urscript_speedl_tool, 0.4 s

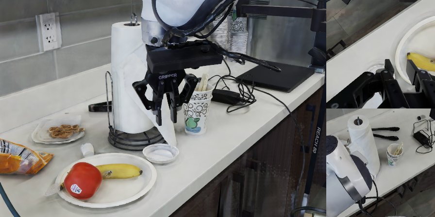R 7 331 794, 2 100 9, -94 5 -32, 30. Camera 499, 0 36 93, 100 0 0

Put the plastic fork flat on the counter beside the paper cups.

speedl(in_tool([-0.137, -0.010, 0.140, 0.00, -0.19, 0.63]), a=5)
rq_move(175)
